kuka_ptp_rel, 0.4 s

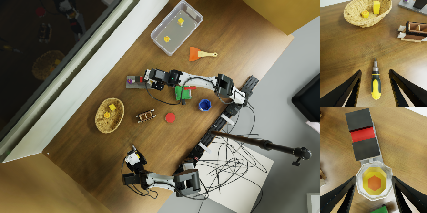R joints 26 129 109 -43 1 2, 490 -4 105, 41 19 -89, 41 -91 0, 69. L joints 46 93 52 -28 39 59, 305 415 104, 65 -24 -72, -35 -94 0, 54. Camera 314 157 1424, 4 -5 -100, -77 -64 0

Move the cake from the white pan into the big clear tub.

R: PTP_REL {A1 0.10, A2 -0.04, A3 -0.07, A4 0.04, A5 0.03, A6 0.06}
R: GRIP(70.4)
L: GRIP(54.7)
